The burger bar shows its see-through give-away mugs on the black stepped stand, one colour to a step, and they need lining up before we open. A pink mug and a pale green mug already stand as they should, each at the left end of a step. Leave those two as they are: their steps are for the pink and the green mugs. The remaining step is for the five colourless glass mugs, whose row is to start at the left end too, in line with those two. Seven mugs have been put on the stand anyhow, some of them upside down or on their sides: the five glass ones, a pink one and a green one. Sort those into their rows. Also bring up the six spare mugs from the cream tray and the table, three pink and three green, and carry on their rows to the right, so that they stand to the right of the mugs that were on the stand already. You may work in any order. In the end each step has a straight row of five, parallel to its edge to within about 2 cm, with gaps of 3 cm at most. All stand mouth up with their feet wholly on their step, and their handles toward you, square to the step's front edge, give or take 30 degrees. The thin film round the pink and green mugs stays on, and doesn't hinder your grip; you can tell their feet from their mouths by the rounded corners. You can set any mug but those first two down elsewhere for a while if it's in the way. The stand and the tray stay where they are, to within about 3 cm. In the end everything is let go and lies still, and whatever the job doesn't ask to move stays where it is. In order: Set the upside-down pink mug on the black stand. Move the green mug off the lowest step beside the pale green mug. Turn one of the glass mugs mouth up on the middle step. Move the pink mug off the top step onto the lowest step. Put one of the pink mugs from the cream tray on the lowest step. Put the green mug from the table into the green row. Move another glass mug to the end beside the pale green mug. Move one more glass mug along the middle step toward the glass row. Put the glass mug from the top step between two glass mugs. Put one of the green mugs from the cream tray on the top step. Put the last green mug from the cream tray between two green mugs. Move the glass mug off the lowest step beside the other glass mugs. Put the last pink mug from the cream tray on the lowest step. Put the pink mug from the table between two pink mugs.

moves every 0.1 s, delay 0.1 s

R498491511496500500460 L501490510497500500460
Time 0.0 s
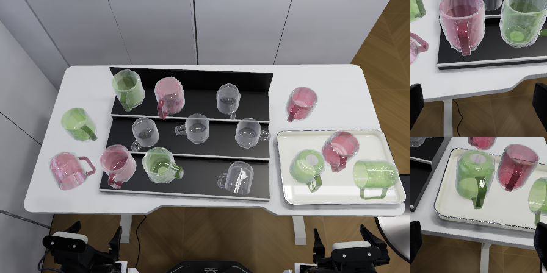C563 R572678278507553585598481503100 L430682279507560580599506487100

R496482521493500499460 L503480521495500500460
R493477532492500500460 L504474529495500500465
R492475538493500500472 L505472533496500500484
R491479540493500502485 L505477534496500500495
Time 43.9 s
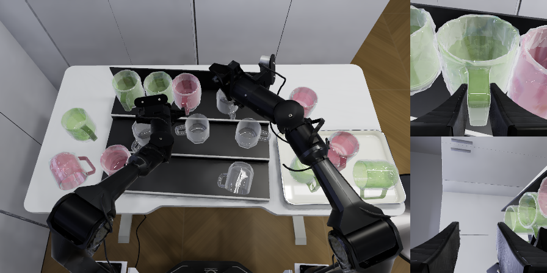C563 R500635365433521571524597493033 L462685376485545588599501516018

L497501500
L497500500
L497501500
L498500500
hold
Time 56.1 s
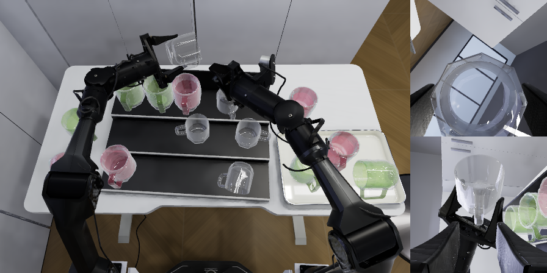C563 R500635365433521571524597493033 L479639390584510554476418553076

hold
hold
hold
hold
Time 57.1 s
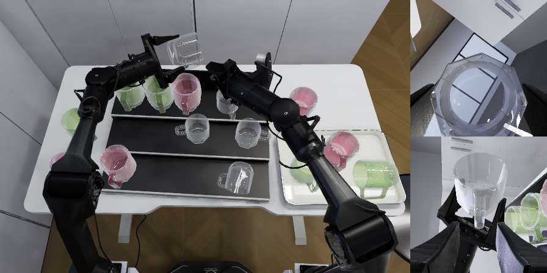C563 R498635368433521571524597494033 L480639389584510553476419553076

R486503514
R489502512
R491500510
R492500509
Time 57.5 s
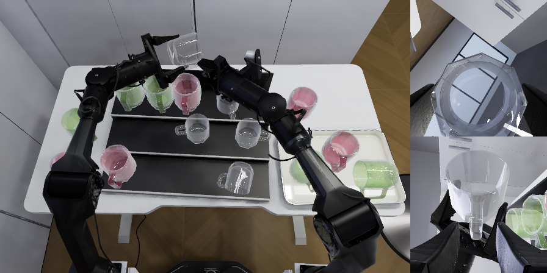C563 R493637372433521571524597494033 L480639389584510553476419553076

R493500508
R494500507
R495500507
R495500507
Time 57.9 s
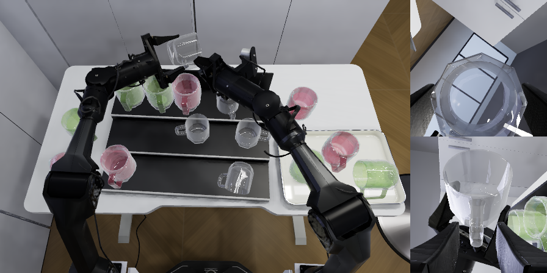C563 R490638374433521571524597494033 L480639389584510553476419553076

R496500507
R496500506
R497499505501501501468
R498499504501500501468
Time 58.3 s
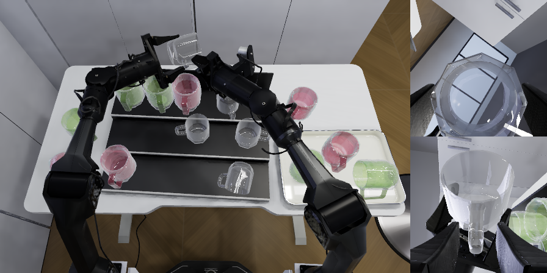C563 R489638376433521571524597494017 L480639389584510553476419553076

R499498503501500501483
R499499502500500500487
R499499501500500500488
R499499501500500501488
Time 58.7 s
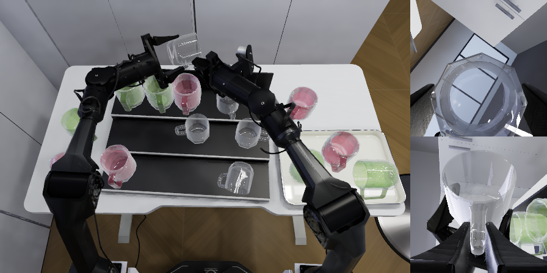C563 R489638376433521571524597494013 L480639390584510553476418553076

hold
hold
hold
hold
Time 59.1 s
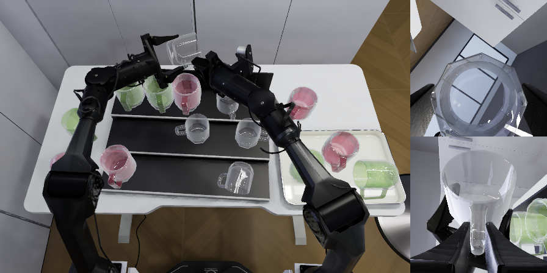C563 R489638376432521571524597494013 L480639390584510553476418553076

L500500499500500500525
L500500499500500500525
L500500499500500500520
R501493498 L499504500
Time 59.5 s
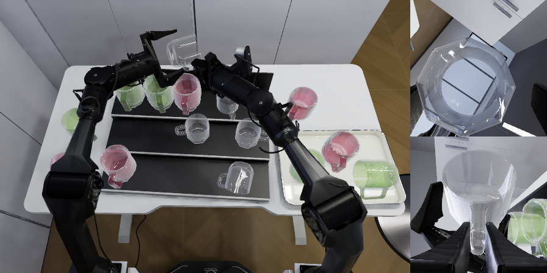C563 R488641377433522570525597493013 L480638389584509553475418552098

R502490497 L499505501
R502490497 L500505501
R502491498 L500504501
R501492498 L499504500
R501493498 L499504500
R501494498 L494503497
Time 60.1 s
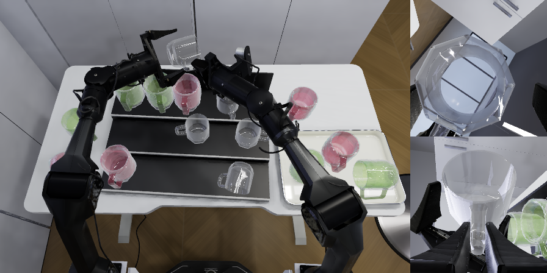C563 R488640377433522571525597493013 L480638389584509553475418552099

R500496499 L490503493
L479501486
L470499482
L465498480501499502500
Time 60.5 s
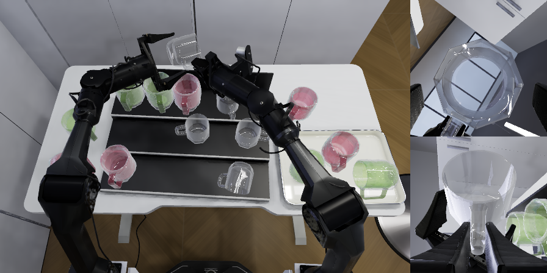C563 R488639377433521571524597494013 L476639386585510552477419553099

L464498480503498504500
R503500497500499498490 L464502481506498509500
R506501493500498497490 L464506481508497514500
R505507486500493491490 L464509482510497519500
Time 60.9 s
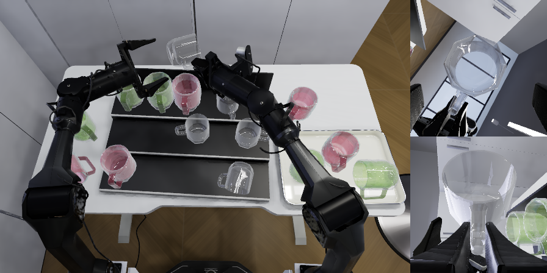C563 R488639376432522570525597494013 L464638379583513555482414548099

R505514482500489485490 L465511482510497521500
R501523480500486481490 L466512482510497522500
R497528479499486479490 L466513482509497522500
R490530478499487478490 L466515484509497522500
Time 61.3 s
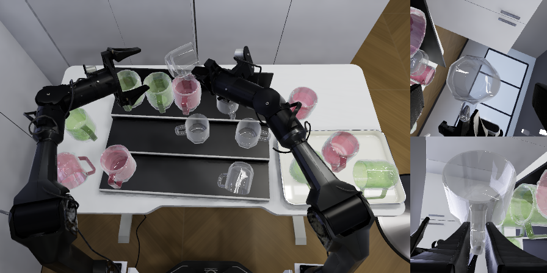C563 R488643369427534560541591498013 L453640372577524559501407536099

R486530477499488478490 L466516486508497523500
R482530476499489478490 L468516488508497523500
R479533476498490478490 L469515490507497523500
R477535478499493478490 L471511492506497522500
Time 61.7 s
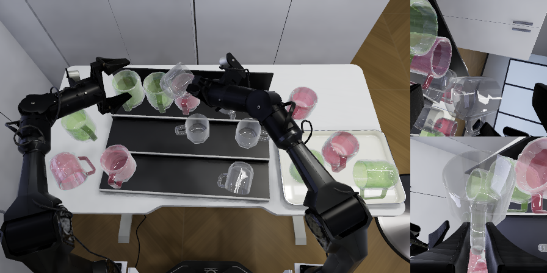C563 R483649361429549551559581504013 L445644368570534563521406528099

R477535480500495478490 L472507493506497521500
R476533482502496479490 L473500494505497520500
R475530483504497479490 L474494494505497520500
R473527486507499481490 L476488495505497518500
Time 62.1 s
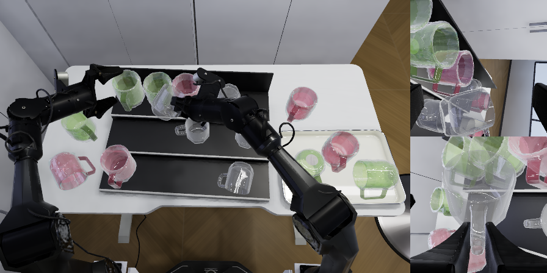C563 R474658352439565545576565510013 L438646365561544566541411521099

R471525488509501482490 L478483494505497517500
R469524491511501485490 L485487496503497512500
R468524494512502486490 L490494498501498506500
R469527498513502486490 L494498500
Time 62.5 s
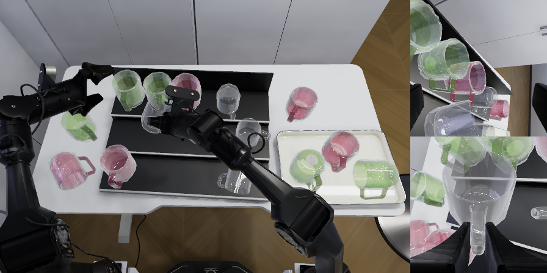C563 R463665346450571550586548517013 L434642363552550569555418518099

R471530501513503486490 L495499501
R477534504514504484490 L495499502
R483537507516505482490 L495499502
R491535509516506482490 L495500502
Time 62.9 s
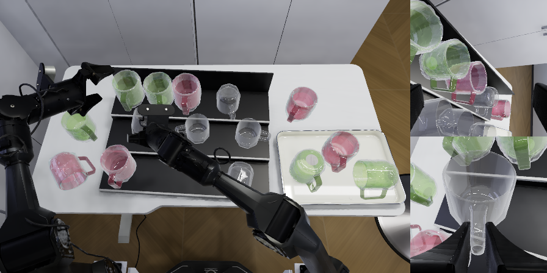C563 R452676344464570561593529521013 L433641363552550569555419518099

R495531511516506482490 L496501502
R499525511515506484490 L498501501
R501520511515506486490 L499501501
R503516510513505489490
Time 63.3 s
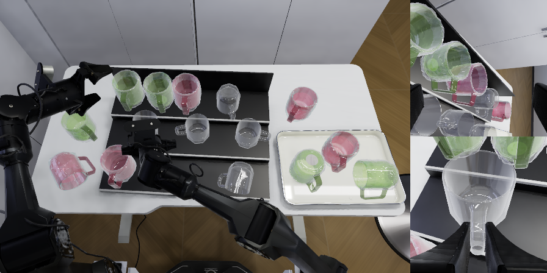C563 R450684345477566571597512520013 L432641363551550570555419518099

R503514509512504490490
R503513508509503492490
R504513507508503493490
R504513506506502494490
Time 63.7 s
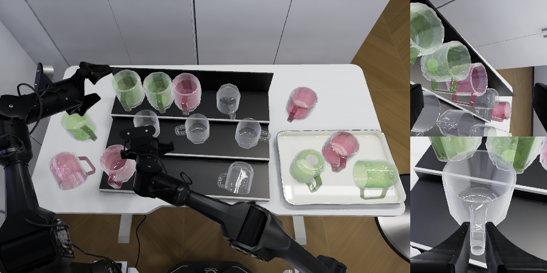C563 R449687346484560578598503518013 L432641363551550570555419518099

R505514505504502495490
R504515505503501495490
R503516504503501495490
R503513504503500496490
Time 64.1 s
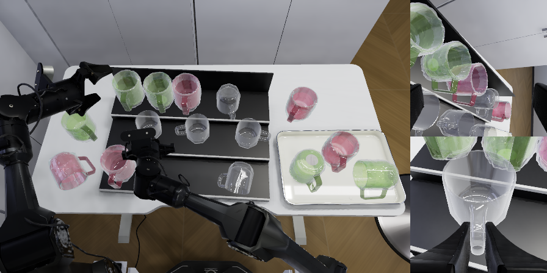C563 R450690347487559580599501516013 L432641363551550570555419518099

R502510504503500496490
R502507504503500496490
R502504504503500496490
R502504504503500497490
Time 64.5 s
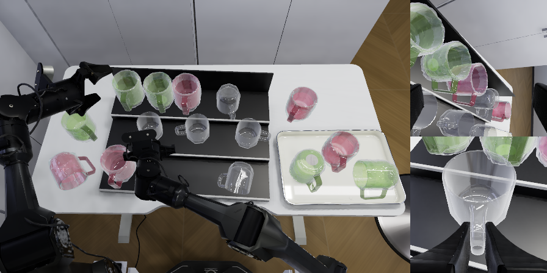C563 R450692347487559580599501515013 L432641363551550570555419518099

R502504505503500497490
R502504504502500497490
R501504502
R501503501
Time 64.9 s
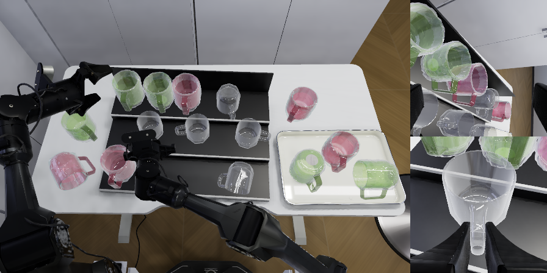C563 R450692348488558581599498516013 L432641363551550570555419518099

hold
hold
hold
R501501500500500500522 L502491500505498501460
R500501500500500500522 L503481499510497502460
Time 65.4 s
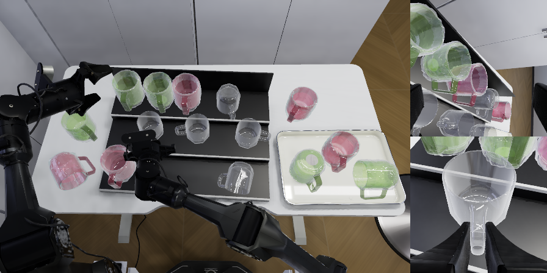C563 R450692348488557581599498516016 L432641363551550570555419518092

R500501499500500500515 L507468496516495502466
R501504498 L511459492519494502485
R501505498 L512466493516496501495
R502502494 L517468492515496502500
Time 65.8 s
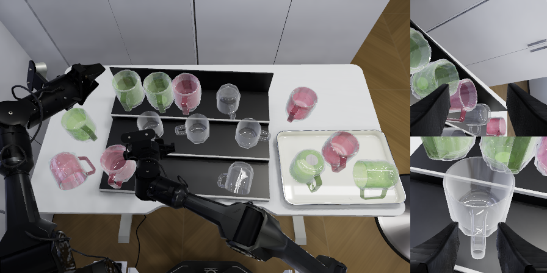C563 R450691348488556582599498516034 L432632363544539581556418509051

R503498490 L522468490515496503500
R502497491 L520475491512497502500
R507488487498500500500 L527486494508499503500
R514481484 L534498498503502504500
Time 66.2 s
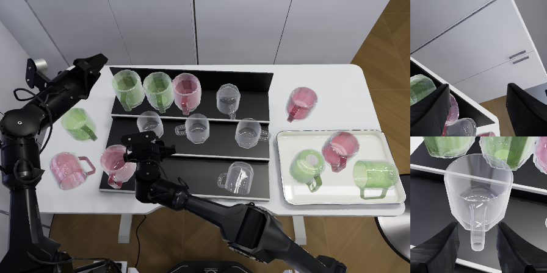C563 R451690346487557581599498517034 L439622361539526588558418498051

R526477487496501499500 L539509501499504504500
R533477492495502499500 L538514501496505504500
R527486496495502498500 L527513501496504503500
R533493504494503497500 L526518503495504504500
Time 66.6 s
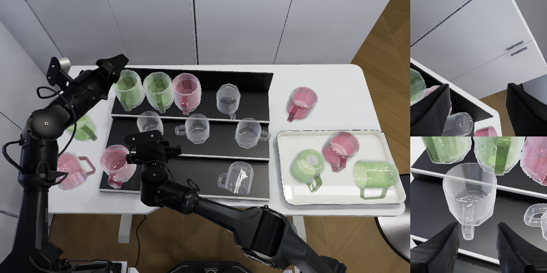C563 R457680341485559580598500518034 L451625361543530585561421497051

R539497509494504496500 L529522505493506505500
R545500512493506495500 L531527507491507507500
R546501514493506495500 L530532507489507508500
R546503514492506495540 L526537505487508510500
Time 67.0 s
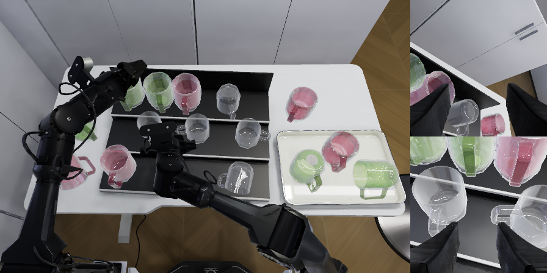C563 R468678344490563577599498514034 L459631363545538581565424499051

R546505515492506495540 L523541503486508510500
R546506514492507495540 L520543501485508512500
R546508514492507495531 L518544500484508513500
R546508513491507495518 L516544498484508515500
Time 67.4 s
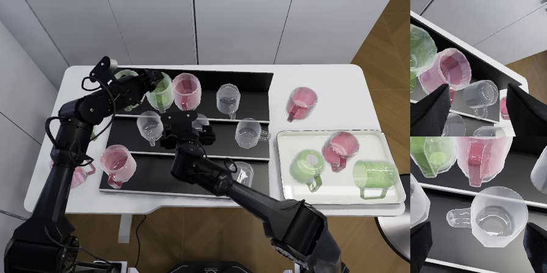C563 R482678348497568573600496508088 L466644365545555571574433504051

R546508513491506495506 L514545497485507517500
R546508512491506496500 L513543495486507519500
R545509511491506496500 L513540494488507521500
R545508511491506497500 L512534494490507522500
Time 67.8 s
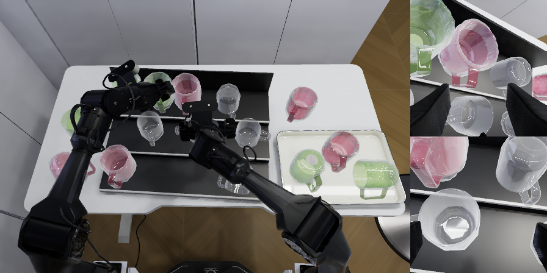C563 R496678353504574567600493502099 L470659364538573557586450507051

R545508511491506497500 L512529494493507523500
R545507512492506498500 L512521495496507522500
R544506512492506498500 L512516496499506522500
R544505512492505498500 L511510497501505519500
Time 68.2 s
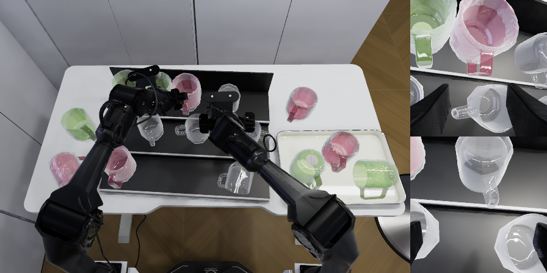C563 R510679358509578561600491496099 L475669363523583550596473501051

R543504512492505499500 L510507498502504517500
R542501513493504500500 L508504498502503513500
R541499515494504501500 L507502499502502511500
R540496516495503501500 L506502499502502510500
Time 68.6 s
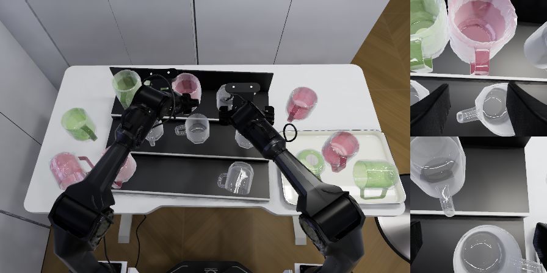C563 R525680362513582555599490492099 L478671363511585552599490495051

R539495517495502502500 L507502499502502509500
R539497517495502502500 L506503500502502507500
R538499517496501502500 L505504501501501506500
R538502517496501501500 L502503500501500504500
